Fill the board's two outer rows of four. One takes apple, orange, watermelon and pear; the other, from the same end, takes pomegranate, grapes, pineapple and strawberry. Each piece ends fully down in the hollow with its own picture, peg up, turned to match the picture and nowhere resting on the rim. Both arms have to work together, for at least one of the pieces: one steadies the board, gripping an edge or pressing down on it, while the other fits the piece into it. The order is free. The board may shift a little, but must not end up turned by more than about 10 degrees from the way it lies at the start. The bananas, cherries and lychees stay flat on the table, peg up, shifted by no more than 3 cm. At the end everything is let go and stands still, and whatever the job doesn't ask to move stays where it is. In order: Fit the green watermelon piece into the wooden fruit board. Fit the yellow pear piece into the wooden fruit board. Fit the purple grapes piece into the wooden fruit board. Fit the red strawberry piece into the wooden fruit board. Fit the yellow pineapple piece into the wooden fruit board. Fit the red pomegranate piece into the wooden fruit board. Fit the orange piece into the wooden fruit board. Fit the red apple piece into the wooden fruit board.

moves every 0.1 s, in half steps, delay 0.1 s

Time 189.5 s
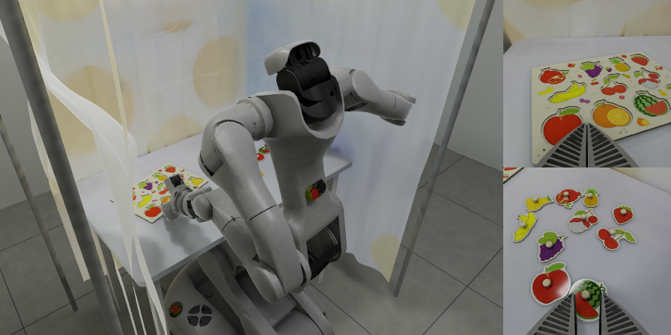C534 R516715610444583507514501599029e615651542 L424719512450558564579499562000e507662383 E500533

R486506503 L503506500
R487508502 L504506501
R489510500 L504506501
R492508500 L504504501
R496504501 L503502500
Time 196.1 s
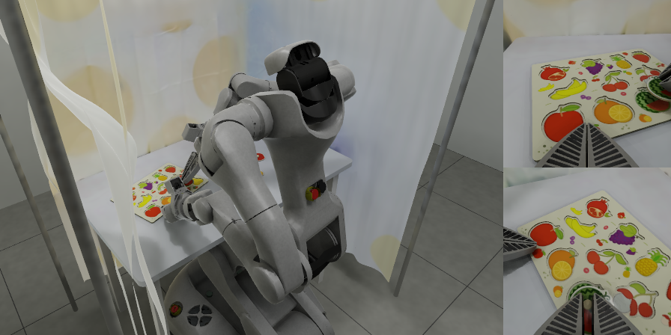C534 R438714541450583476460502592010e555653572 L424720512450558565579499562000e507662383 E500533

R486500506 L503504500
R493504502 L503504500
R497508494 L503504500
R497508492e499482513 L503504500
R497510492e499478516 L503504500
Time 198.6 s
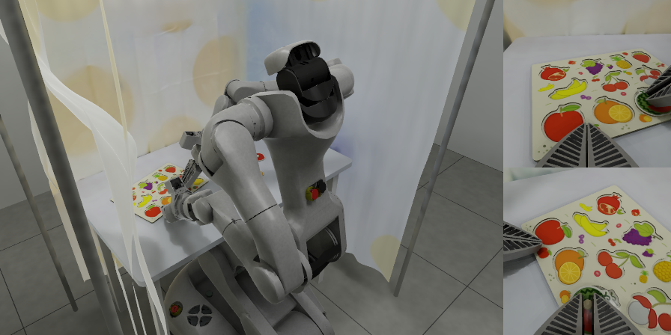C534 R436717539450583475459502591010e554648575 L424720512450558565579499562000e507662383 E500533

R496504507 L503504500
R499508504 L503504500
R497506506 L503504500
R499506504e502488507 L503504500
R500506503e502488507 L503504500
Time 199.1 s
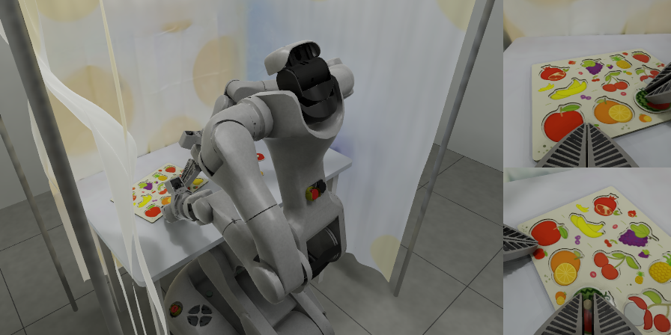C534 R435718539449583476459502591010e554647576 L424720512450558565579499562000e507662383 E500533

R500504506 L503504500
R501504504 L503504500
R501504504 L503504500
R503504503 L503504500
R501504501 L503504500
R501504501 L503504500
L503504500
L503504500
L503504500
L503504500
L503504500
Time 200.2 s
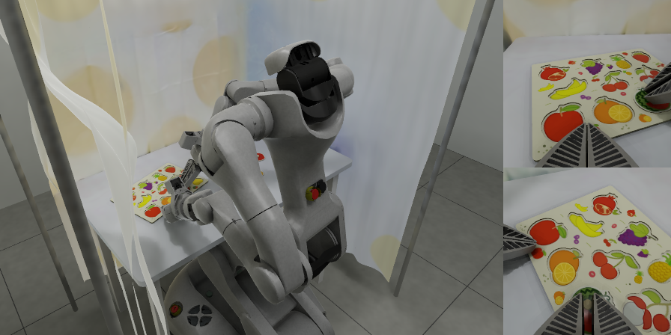C534 R435718539449583476459501591010e555646577 L424720512450558564578499562000e507662383 E500533

L503504500
R501500501500500500520 L503504500
R501500501500500500520 L503504500
R500496500500500500513 L503504500
R499494499 L503504500
R497480497 L503504500
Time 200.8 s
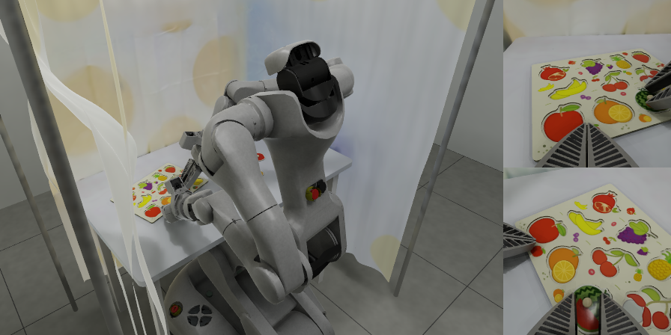C534 R436719540450583476459501591028e555645578 L424720512450558564578499562000e507662383 E500533

R496468499 L503504500
R502458518500500500500e500466520 L503504500
R512456537503500497500e505454527 L503504500
R514458558504500499500 L503504500
R522470563504500496500 L503504500
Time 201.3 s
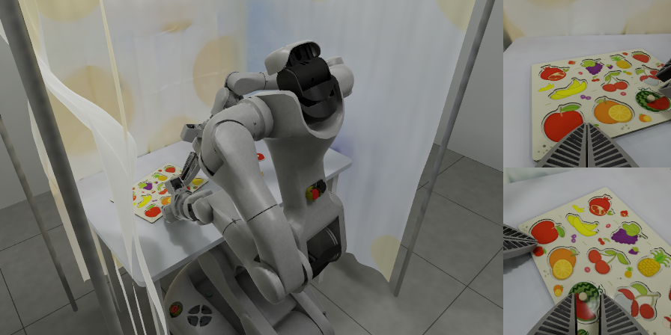C534 R440711546452585477459502591028e556638581 L424720512450558565578499562000e507662383 E500533

R527482567504502493500 L503504500
R525486569504502493500 L503504500
R527488570506502494500 L503504500
R527488570506502494500 L503504500
R527492570503502494500 L503504500
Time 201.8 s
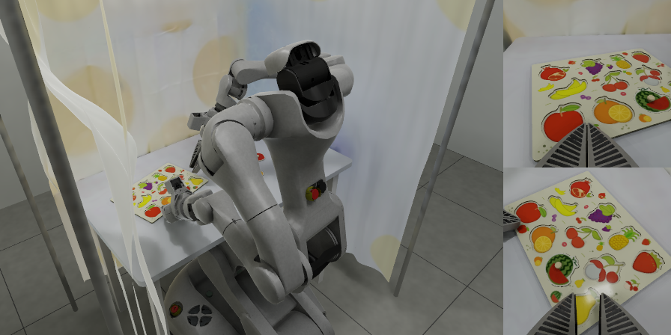C534 R447709560458588480460502592028e560632584 L424720512450558564578499562000e507662383 E500533

R524492570503502494500 L503504500
R522490569504502496500 L503504500
R521490568504502496500 L503504500
R521494568504502496500 L503504500
R520496563504502496500 L503504500
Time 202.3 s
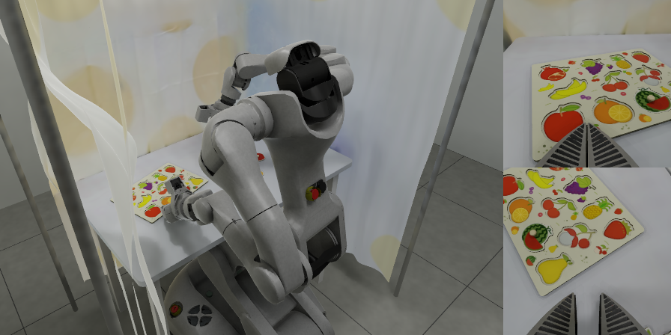C534 R455710577464592483462502592028e563627585 L424720512450558565578499562000e507662383 E500533

R509494539 L503504500
R503494534501500499500 L503504500
R508498535e501482504 L503504500
R505496535501500499500e501482504 L503504500
R499490533 L503504500
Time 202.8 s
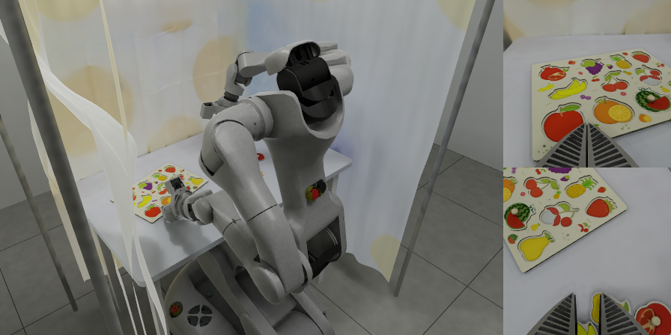C534 R459711586467593484463503593028e565624586 L424720512450558565578499562000e507662383 E500533

R497492517 L503504500
R497498511503500500500 L503504500
R499502513 L503504500
R497502514 L503504500
R499502513 L503504500
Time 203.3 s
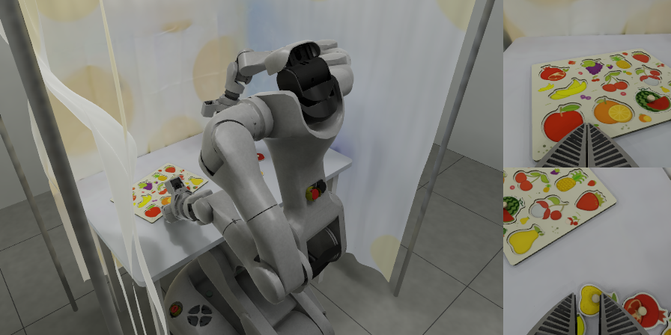C534 R460712590468594486463502593028e565623586 L424720512450558565578499562000e507662383 E500533

R497500509 L503504500
R497500509500498500500 L503504500
R499502510 L503504500
R493498507 L503504500
R494496503 L503504500
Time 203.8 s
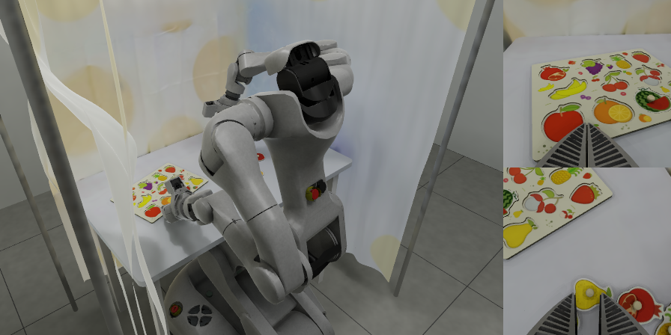C534 R461714592469594486463502593028e565623586 L424720512450558565578499562000e507662383 E500533

R494494500 L503504500
R494494500 L503504500
R494494500 L503504500
R494494500 L503504500
R496496499 L503504500
L503504500
L503504500
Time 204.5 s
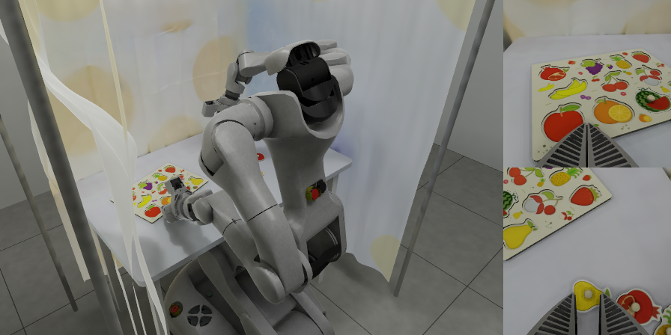C534 R460713592468594485463502593028e564623586 L424720512450558565578499562000e507662383 E500533

L503504500
L503504500
L503504500
L503504500
L503504500
R493508499 L503504500
R489514497501502499500 L503504500
R491514497 L503504500
R497516494 L503504500
R499518496 L503504500
R497518494 L503504500
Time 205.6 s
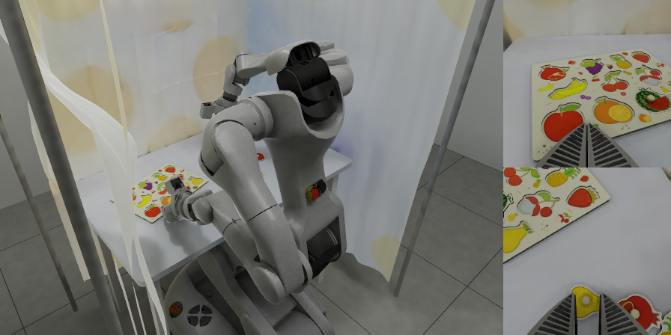C534 R458715592468594487463501593028e562624586 L424720512450558565578499562000e507662383 E500533

R497516494 L503504500
R499516496 L503504500
R500516497 L503504500
R503514497 L503504500
R503514497499500499496 L503504500
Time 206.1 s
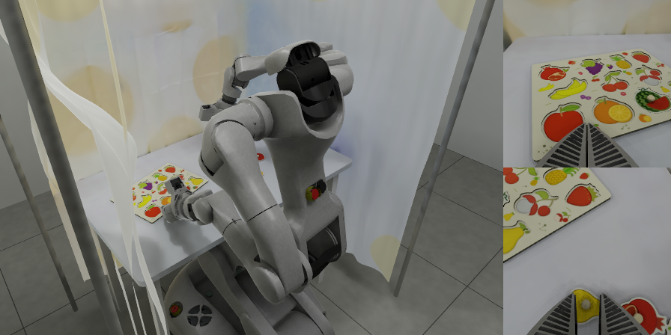C534 R457717592468594486463501593028e562625586 L424720512450558565578499562000e507662383 E500533

R504514499 L503504500
R504510499 L503504500
R504508496 L503504500
R504508496 L503504500
R503508497 L503504500
R503508497 L503504500
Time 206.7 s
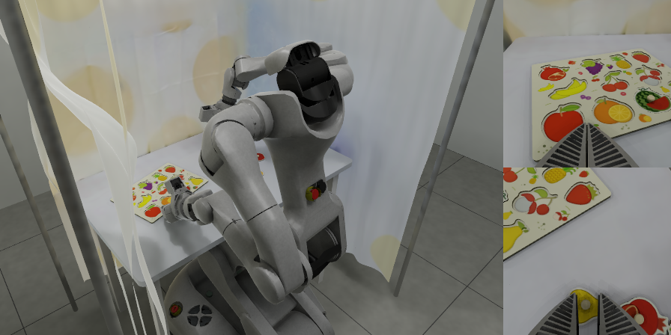C534 R457718592468594486463501593024e562626586 L424720512450558565578499562000e507662383 E500533

R503504497 L503504500
L503504500
L503504500
L503504500
L503504500
L503504500
L503504500
L503504500
R501502501500500500483 L503504500
R501502501500500500483 L503504500
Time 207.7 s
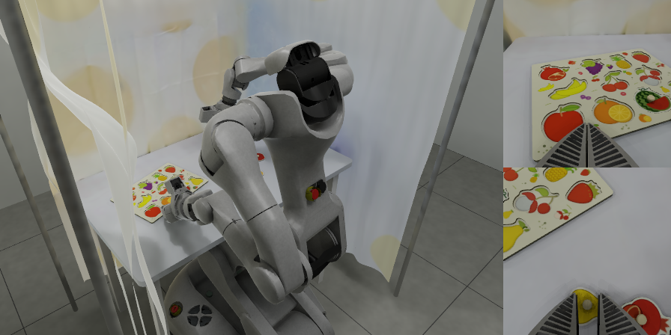C534 R457719591469594486463502593012e562626586 L424720512450558565578499562000e507662383 E500533

L503504500
L503504500
R500496500 L503504500
R500492500 L503504500
R499484501 L503504500
R497474503 L503504500
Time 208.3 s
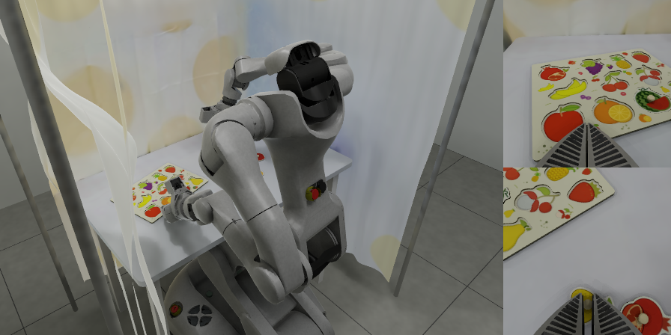C534 R458718591469594486463502593010e562625586 L424720512450558565578499562000e507662383 E500533

R491456492500494500500 L503504500
R488440480500488500500 L503504500
R482446464501478501500 L503504500
R478456448501470501500 L503504500
R471468438500464503500 L503504500
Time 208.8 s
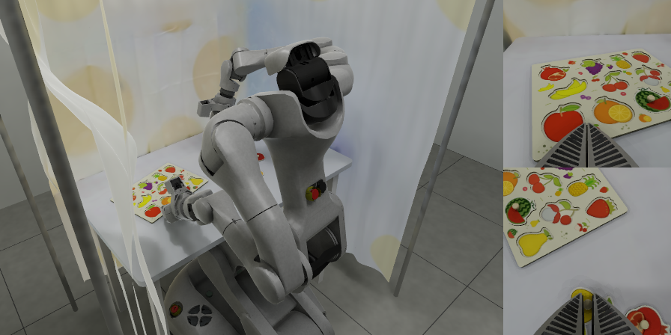C534 R456708582473594480447503585010e558621587 L424720512450558565578499562000e507662383 E500533

R468474436501464504500 L503504500
R470484433500464503500 L503504500
R472492431501462501500 L503504500
R470500433501462501500 L503504500
R472504434500464503500e459512494 L503504500
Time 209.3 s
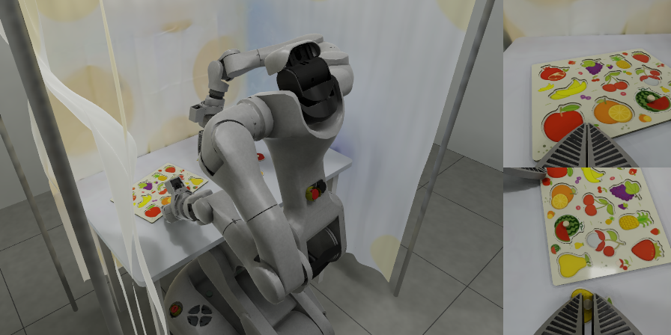C534 R451707566479594473425502566010e552619587 L424720512450558565578499562000e507662383 E500533

R481502459500478503500e474512495 L503504500
R488512463499484501500 L503504500
R487518468500482500500 L503504500
R488520466499482499500 L503504500
R490514473500486500500 L503504500
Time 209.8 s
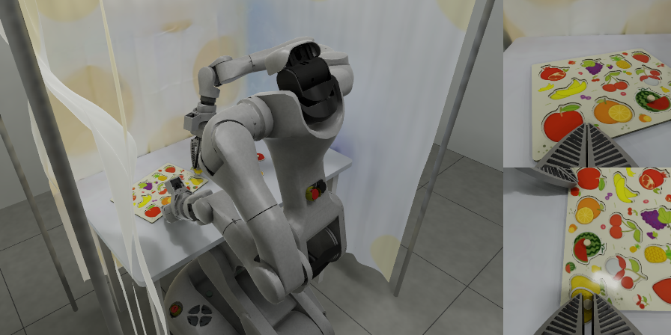C534 R447710557484594470415502552010e546621586 L424720512450558565578499562000e507662383 E500533

R493514482500492500500 L503504500
R496516487500494500500 L503504500
R497516492 L503504500
R496512493 L503504500
R496510496499498501500 L503504500
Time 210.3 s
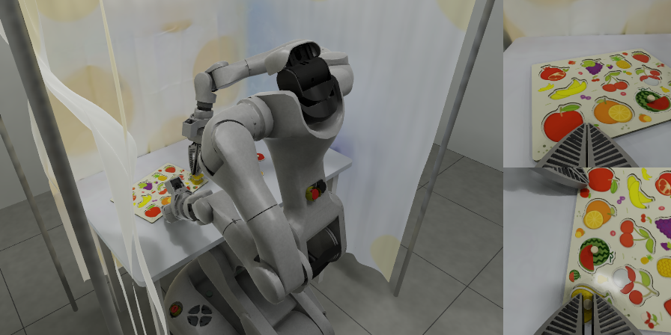C534 R447714554485594469412502548010e543623585 L424720512450558565578499562000e507662383 E500533

R496510496 L503504500
R496512496500496500500 L503504500
R494510497 L503504500
R496504496 L503504500
L503504500
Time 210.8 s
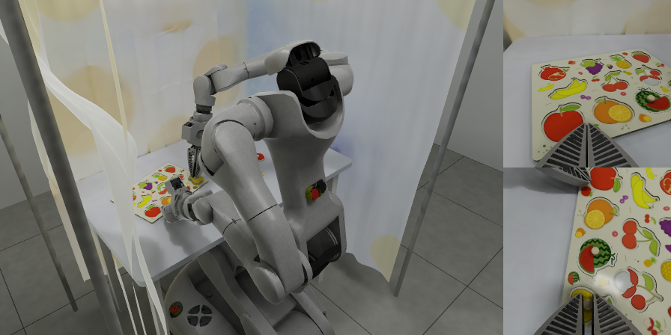C534 R446716553486594469411502546010e542624585 L424720512450558565578499562000e507662383 E500533

L503504500
L503504500
L503504500
L503504500
L503504500
L503504500
L503504500
L503504500
L503504500
L503504500
L503504500
R500506500 L503504500
R501510501 L503504500
R499508501 L503504500
R497506503 L503504500
R499506501 L503504500
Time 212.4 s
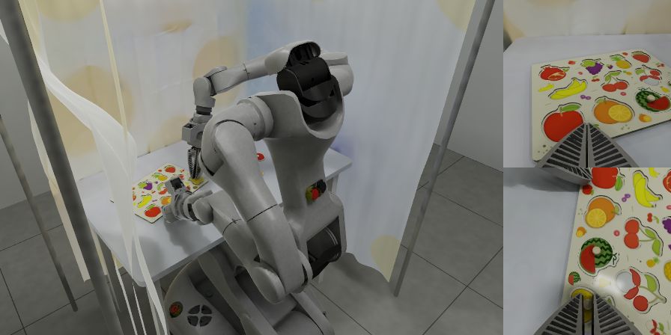C534 R446717553486594468411502546010e542624584 L424720512450558565578499562000e507662383 E500533

R499506501 L503504500
R497506500 L503504500
R496506501 L503504500
R497506503 L503504500
R499504501 L503504500
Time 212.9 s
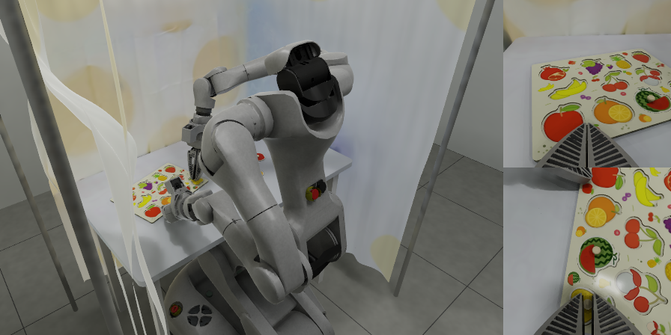C534 R446718553486594468411502546010e542625584 L424720512450558565578499562000e507662383 E500533

L503504500
L503504500
L503504500
L503504500
L503504500
L503504500
L503504500
L503504500
L503504500
L503504500
L503504500
L503504500
R501502501500500500520 L503504500
R501502501500500500520 L503504500
R500496500500500500513 L503504500
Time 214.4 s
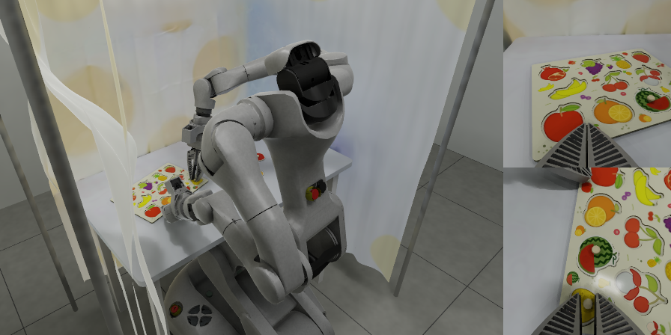C534 R446719553486594469411502546026e542625584 L424720512450558565578499562000e507662383 E500533

R499492501 L503504500
R499480501 L503498500
R497470503 L503492500
R509460517 L510478484
R525454529500504500500 L514466471
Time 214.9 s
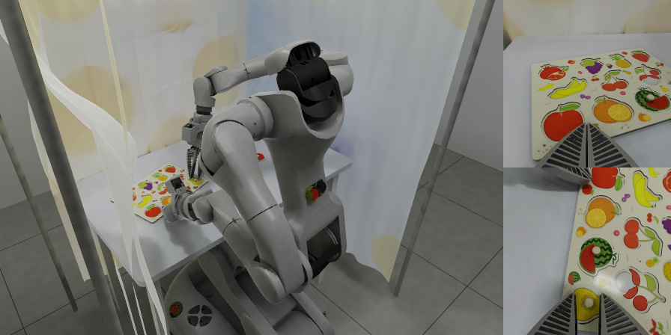C534 R448714555486594469411502546028e545623585 L426718510450558564578499562000e509658380 E500533

R533460540499506501500 L520470453
R539470549499506501500 L527476443
R543480550499506501500 L531482439499502499500
R545484552500506500500 L531486439
R546488553501506501500 L531486439
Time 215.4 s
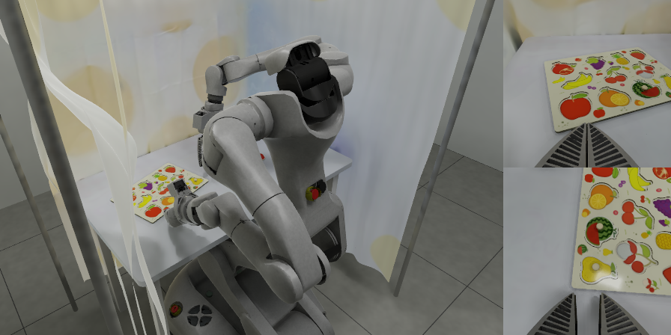C534 R459709566485594470414502551028e557619587 L432713495451559564579499561000e516641370 E500533

R545488552 L531488439499498499500
R545490552500504500500e550482501 L533490437
R545492552500506500500e547482498 L530490437
R541486553500506503500 L531494436
R545490552499506501500 L531496436
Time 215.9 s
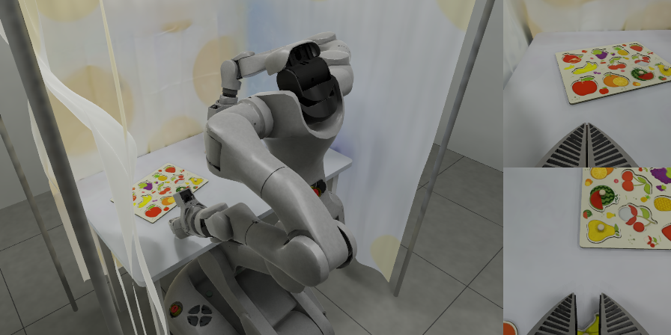C534 R470709578483594470416502554028e568617587 L438711481450559564578499562000e522620364 E500533

R546496553499506501500 L531496436497500497500
R545498554501506501500 L530496434
R546500553500506500500 L527494443
R545500549500506500500 L525496451e523440514
R529498533 L514496471e524468515
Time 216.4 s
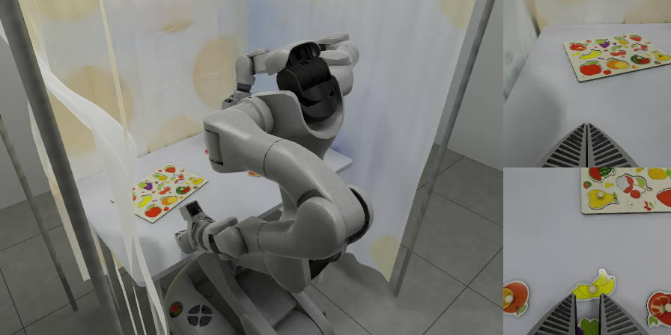C534 R482709591481594472419502559028e577617585 L446711466452561563578498562000e526601363 E500533

R523500525 L501498487
R525502526499502501500 L496496499
R525504526 L496494501
R523504519500502500500e511488497 L497494503e517500511
R513502510e506484500 L497494503e521502515
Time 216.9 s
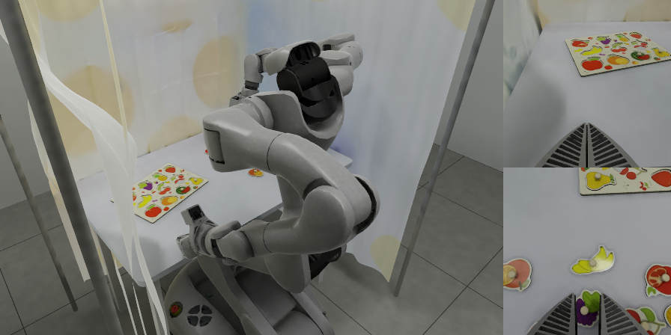C534 R489712596482594471421503561028e581616584 L446711465452561563578499562000e528599365 E500533

R495486517 L494494503
R497494514500502503500 L497496503
R503500508
R503502506
R504504504 Le516502512
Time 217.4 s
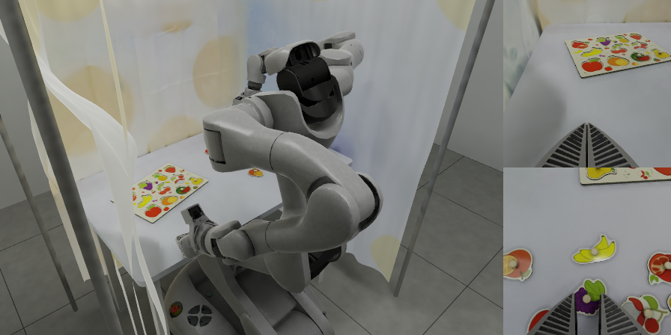C534 R489712599480594472421502561028e582615583 L446710465451561563578499562000e530599366 E500533

R506504506 Le516502512
R506504506e501486501
R504504504e501484501
R485482510
R487486504
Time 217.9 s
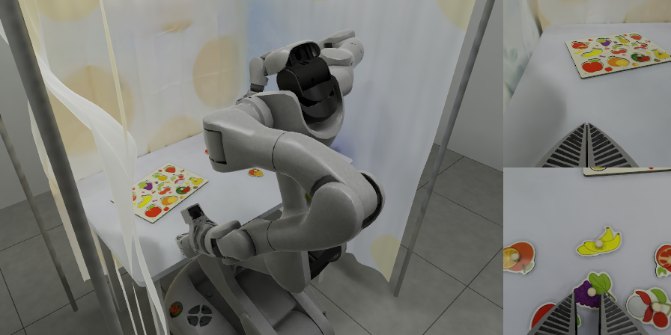C534 R491714600481594472421502562028e582614583 L446710465451561563578499562000e532599367 E500533

R494494500
R496494499
R496494499
R496496499
hold
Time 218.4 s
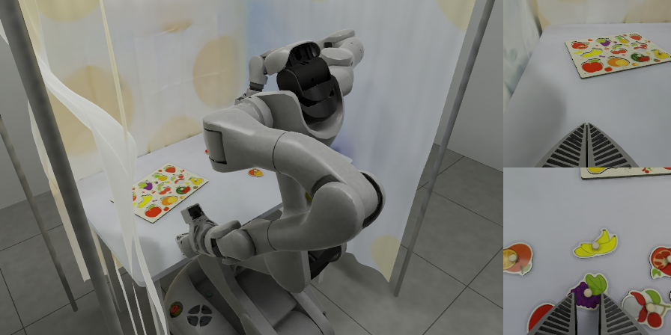C534 R490713600480594472421502561028e582614584 L446710465451561563578499562000e532599367 E500533

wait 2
R494508494
R491514489500502500500
R496514490
R500516492
R498518493
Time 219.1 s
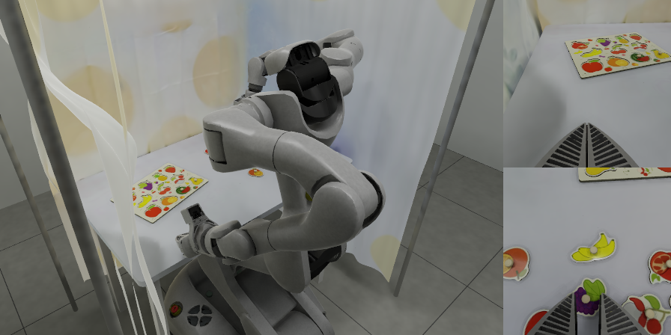C534 R488714599479594472421501562028e581614584 L446710465451561563578499562000e532599367 E500533

R501520493
R501516496
R503516497e494490503
R503516497e494490503
R490500507
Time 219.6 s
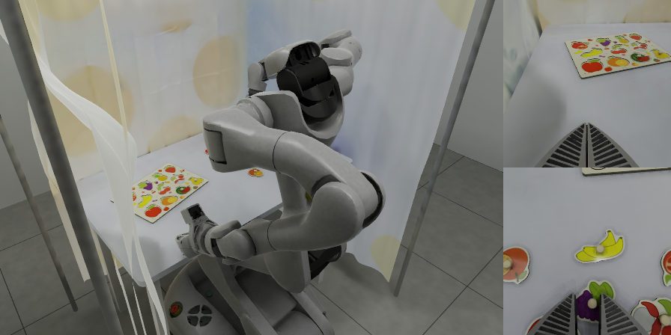C534 R489718597480594472422502562028e581614584 L446710465451561563578499562000e532599367 E500533

R494502503501500501496
R499506501
R501506499
R501506499
R503506497
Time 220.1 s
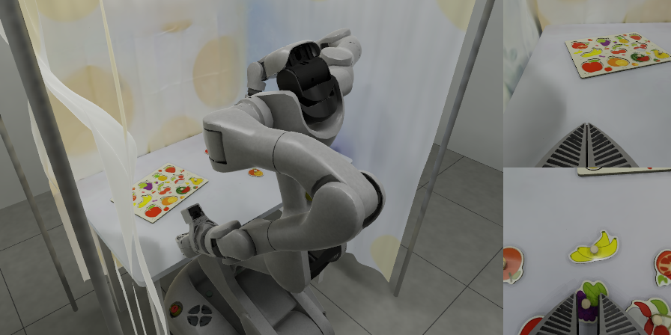C534 R488719598479594472422501562024e580613584 L446710465451561563578499562000e532599367 E500533

R503504497
R504504499
R504504499
R503504500
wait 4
R500500500500500500483
R500500500500500500483
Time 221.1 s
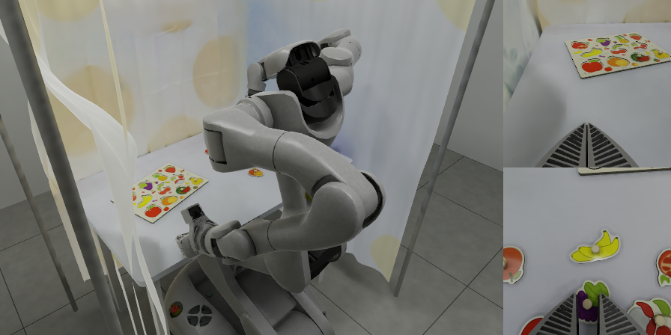C534 R488719598480594472422501562011e580613584 L446710465451561563578499562000e532599367 E500533

hold
hold
R500496500
R500492500
R500484500
R499474501
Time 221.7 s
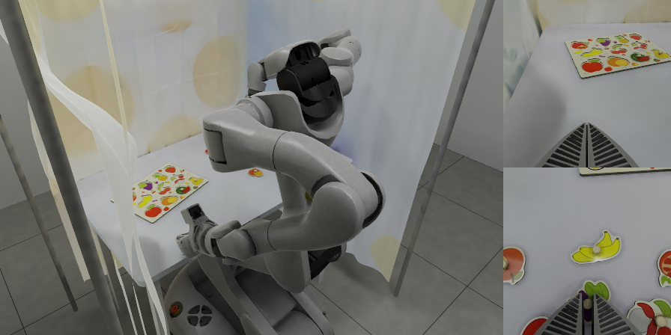C534 R489718597480594472422502562010e580612585 L446710465451561563578499562000e532599367 E500533

R483462495e494476506
R466452486500504500500e486470509
R443452481501508501500
R436466474501508501500
R434476467501508501500
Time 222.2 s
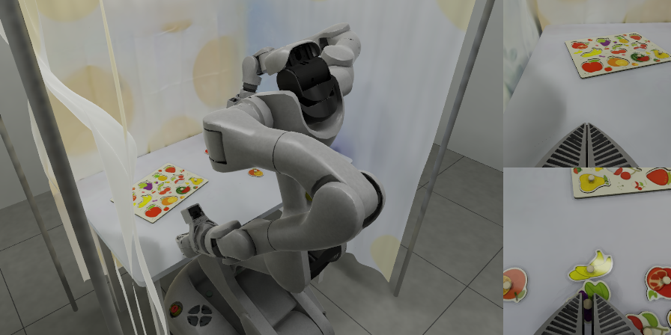C534 R479710591479594473425502566010e575608586 L446710465451561563578499562000e532599367 E500533

R436480466501508501500
R437484464500508500500
R437488464501506499500
R438494463501506499500
R438494460500508500500e448512505
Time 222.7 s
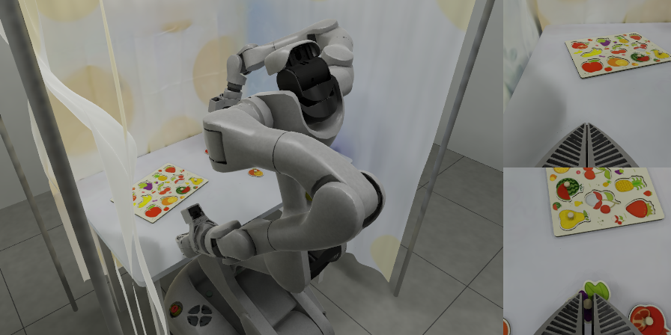C534 R462705583476594475430501571010e563607588 L446710465451561563578499562000e532599367 E500533

R440496462500508500500e448518502
R447506457499508496500
R443504459500508497500
R440502462500508500500
R441504460499508499500
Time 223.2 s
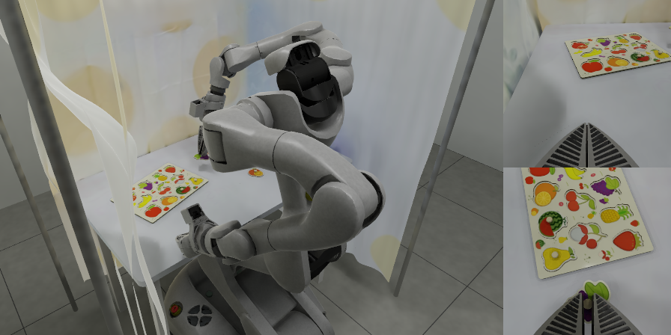C534 R446705574474594477435501576010e549609588 L446710465451561563578499562000e532599367 E500533

R441504460499508499500
R440504462501508499500
R441504460501508499500e436528483
R440506459499506499500e436532477
R447516460497508497500
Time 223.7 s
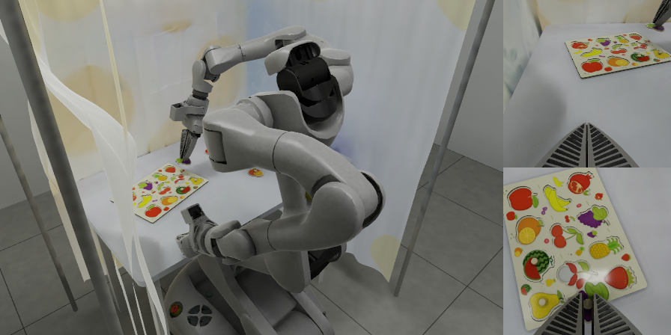C534 R430705565472594479441501581010e533613584 L446710465451561563578499562000e532599367 E500533

R444512460500508497500
R441510457501508499500
R440510456500508500500
R441512457499508499500
R441514457499506499500
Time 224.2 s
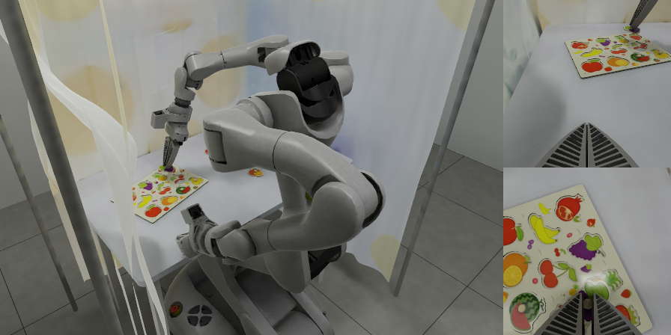C534 R416708557471594481447501585010e520618577 L446710465451561563578499562000e532599367 E500533

R444514457499506499500
R467510471
R473510476499504499500
R470512479
R471512475500504500500
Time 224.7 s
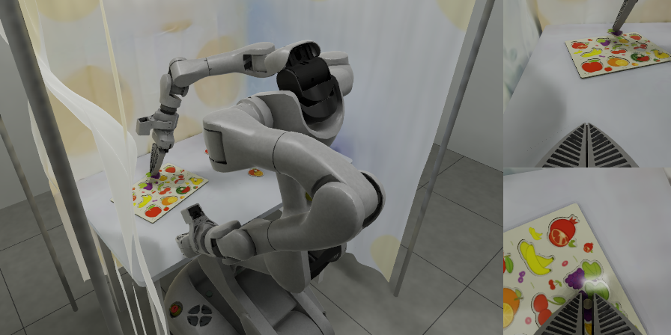C534 R406711551471594482450501587010e510621569 L446710465451561563578499562000e532599367 E500533

R476510479
R484512485
R488514489499502499500
R491514492
R493512493
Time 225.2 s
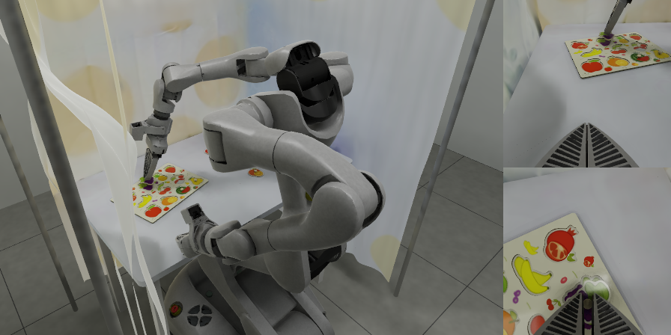C534 R402714548471594483452501588010e505623563 L446710465451561563578499562000e532599367 E500533

R494510492
R496508493
R494508494500502500500e496496496
R494508494
R492498500
